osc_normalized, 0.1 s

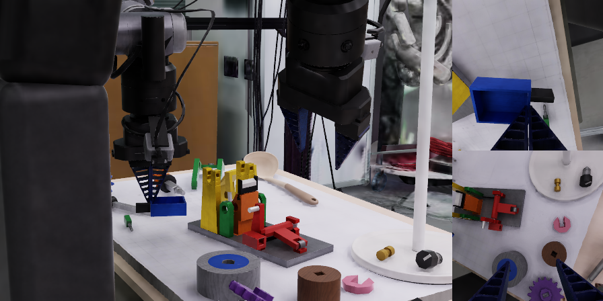R 250 -227 203, 33 42 -84, 39 -87 -28, 55. L 137 93 74, 1 5 -100, -96 27 0, 3. Camera -261 -909 385, 47 86 -21, 88 -48 0

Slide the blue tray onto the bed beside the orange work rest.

[0.000, 0.000, 0.000, 0.000, 0.000, 0.000, -0.08, -0.004, -0.021, 0.003, -0.001, 0.000, 0.020, 1.00]
